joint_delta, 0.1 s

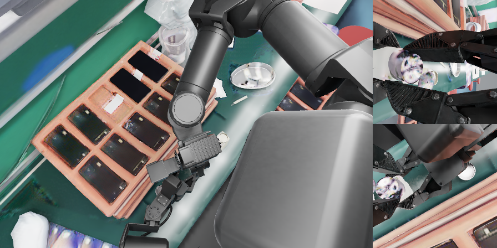R joints -86 -34 108 -129 -148 43 -74, 215 -69 128, 3 -4 -100, 80 -59 5, 42. L joints -16 44 -65 -111 17 6 -32, 214 -92 70, -7 -92 -38, -100 7 2, 43. Camera 163 56 844, 18 -30 -94, -86 -52 0

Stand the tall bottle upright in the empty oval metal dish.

R526457508457468296457487 L501497500500501493497484
